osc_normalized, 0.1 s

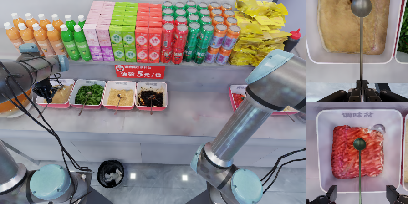R 506 -605 153, -8 -1 -100, 0 -100 1, 88. L 454 578 156, -30 0 -95, 1 -100 0, 6. Camera -132 1 1052, 56 -1 -83, 2 -100 3

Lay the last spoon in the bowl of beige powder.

[0.000, 0.000, 0.000, 0.000, 0.000, 0.000, -1.00, 0.000, 0.013, -0.014, 0.000, 0.000, 0.000, 1.00]
